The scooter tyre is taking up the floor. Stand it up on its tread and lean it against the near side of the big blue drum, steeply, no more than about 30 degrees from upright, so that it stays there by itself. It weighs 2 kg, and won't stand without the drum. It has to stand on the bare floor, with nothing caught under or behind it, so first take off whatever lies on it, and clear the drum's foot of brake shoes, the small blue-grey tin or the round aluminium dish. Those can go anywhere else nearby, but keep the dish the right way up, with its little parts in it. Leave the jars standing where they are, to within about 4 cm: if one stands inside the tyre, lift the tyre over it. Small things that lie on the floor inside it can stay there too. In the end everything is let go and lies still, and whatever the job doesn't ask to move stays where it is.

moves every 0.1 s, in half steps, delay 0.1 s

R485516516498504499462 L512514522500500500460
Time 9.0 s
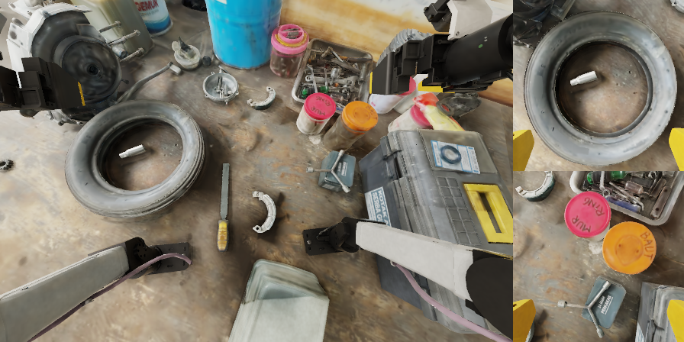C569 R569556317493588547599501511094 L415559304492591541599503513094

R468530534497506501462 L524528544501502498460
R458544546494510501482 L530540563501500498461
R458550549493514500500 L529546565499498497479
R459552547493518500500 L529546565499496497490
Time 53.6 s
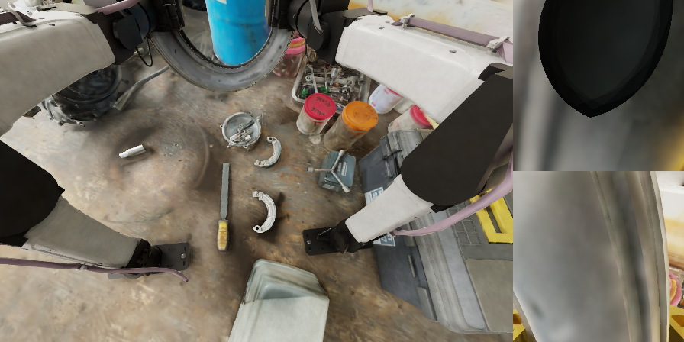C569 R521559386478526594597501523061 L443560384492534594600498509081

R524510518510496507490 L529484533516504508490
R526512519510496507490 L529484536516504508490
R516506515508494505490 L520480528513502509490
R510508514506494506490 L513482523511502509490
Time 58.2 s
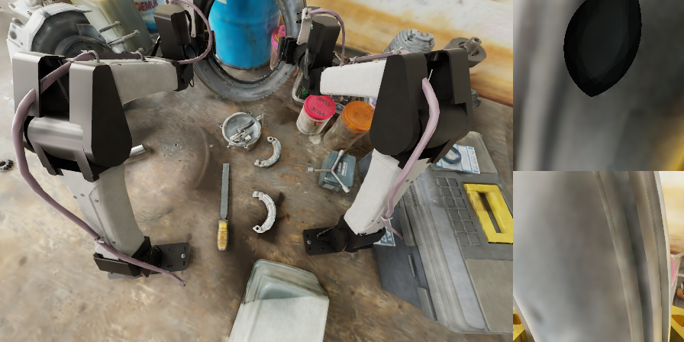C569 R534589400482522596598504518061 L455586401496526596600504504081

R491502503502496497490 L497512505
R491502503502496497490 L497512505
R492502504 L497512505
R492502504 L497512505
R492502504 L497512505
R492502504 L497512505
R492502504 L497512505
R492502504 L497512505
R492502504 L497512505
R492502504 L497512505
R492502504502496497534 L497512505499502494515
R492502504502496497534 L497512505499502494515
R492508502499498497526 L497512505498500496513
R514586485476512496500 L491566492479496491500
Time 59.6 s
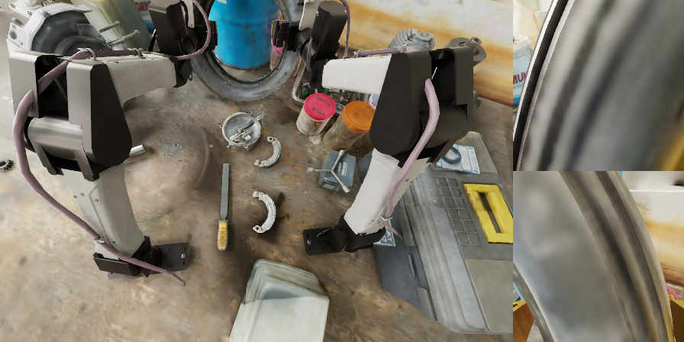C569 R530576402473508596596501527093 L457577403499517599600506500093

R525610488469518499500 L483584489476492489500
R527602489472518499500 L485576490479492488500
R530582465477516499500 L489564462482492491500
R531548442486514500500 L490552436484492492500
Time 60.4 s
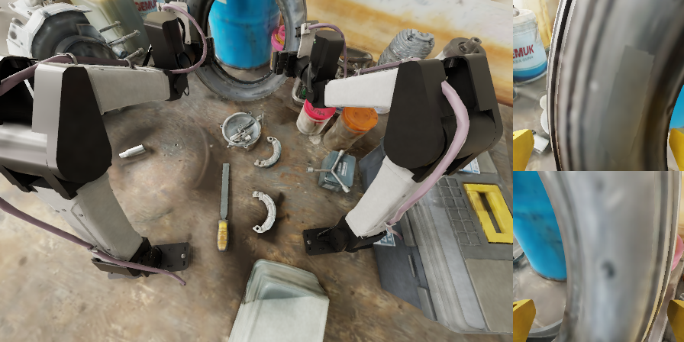C569 R533590388475524594597502525094 L453583390497526597600503502094

R535430425507510504500 L510464416
R533422424505510503500 L513454415
R534396427505510503500 L519430417
R533376431508510503500 L522412423
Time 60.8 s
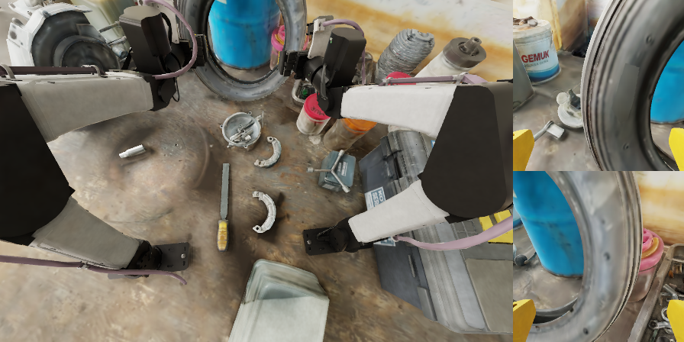C569 R536581375475523594597502525094 L451574377495525597600503505094

R527406455508510503500 L519442450
R523446479508510503500 L516482475
R518482498503510502500 L519522493494502498500
R518494502502510501500 L520538499491504499500
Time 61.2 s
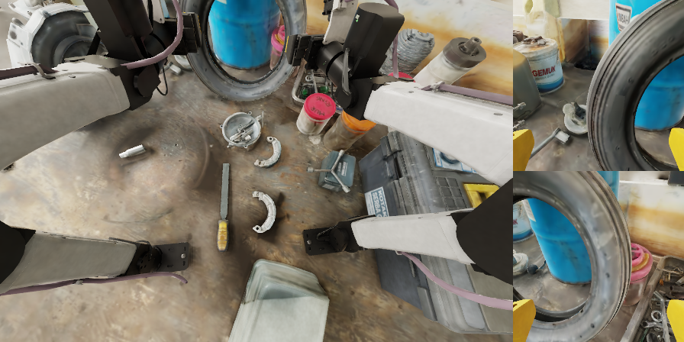C569 R537568368475520595597502525094 L451560370495521598600502505094

R518494502502510501500 L520536499491504499500
R518494502502510501500 L520536499491504499500
R516494501501508503500 L517536499491504499500
R512494500501506503500 L510530499493502500500
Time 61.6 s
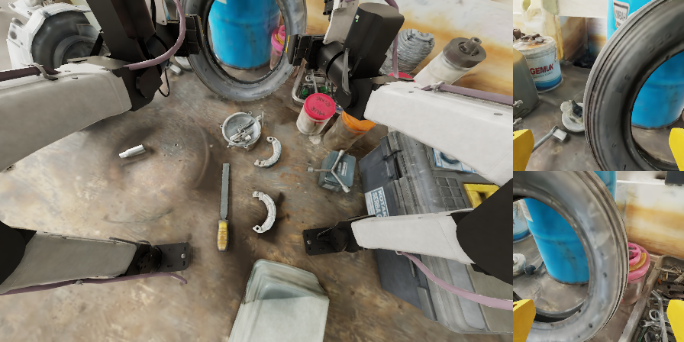C569 R538568368477520595597502523094 L453561369496522597600501504094

R510494499 L505524503
R506494499 L502518504
R504494498 L501512503
R501494498 L502504501
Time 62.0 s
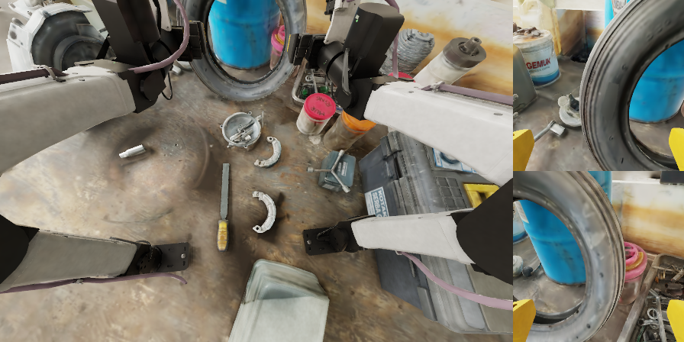C569 R539568368478520596598503521094 L454564369496525597600502503094

R499496497
hold
hold
hold
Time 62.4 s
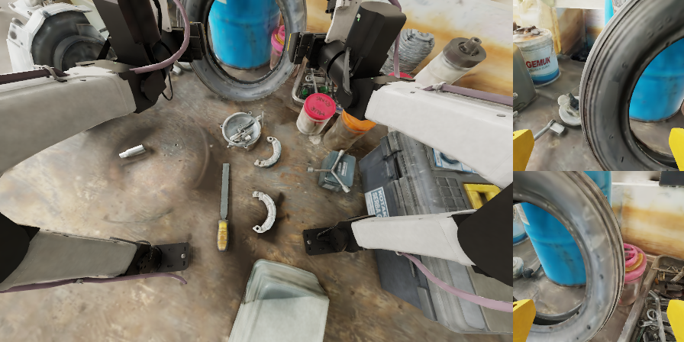C569 R539567368478520596598503521094 L454564369496525597600502503094

hold
hold
hold
hold
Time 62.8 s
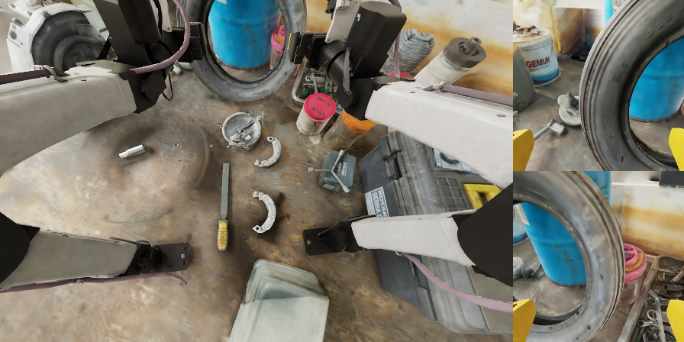C569 R539567368478520596598503521094 L454564369496525597600502503094

hold
hold
hold
hold
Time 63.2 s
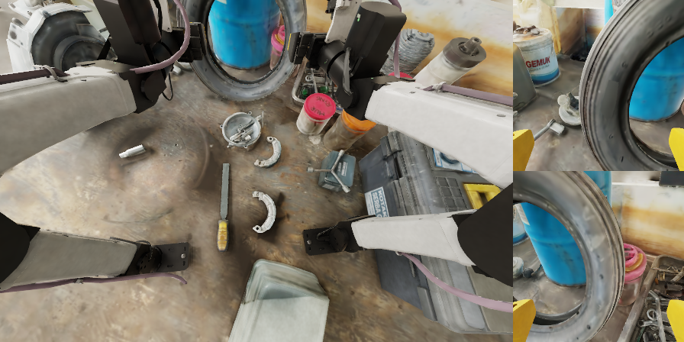C569 R539567368478520596598503521094 L454564369496525597600502503094

hold
hold
hold
hold
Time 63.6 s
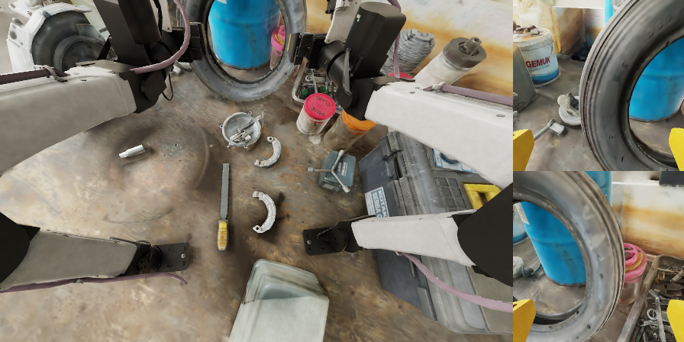C569 R539567368478520596598503521094 L454564369496525597600502503094

done
